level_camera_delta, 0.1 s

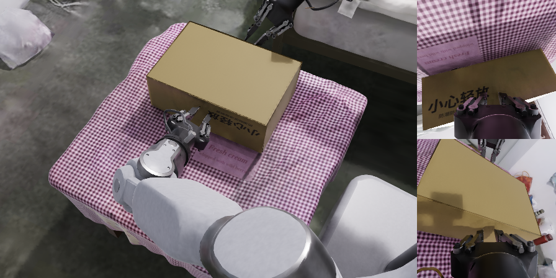R 95 772 726, -67 63 -40, -74 -54 39, 22. L -11 773 531, 31 48 83, -85 -24 46, 22. Camera 869, 0 86 51, 100 0 0

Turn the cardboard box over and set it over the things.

R497505492499499501501 L501505502500500500501
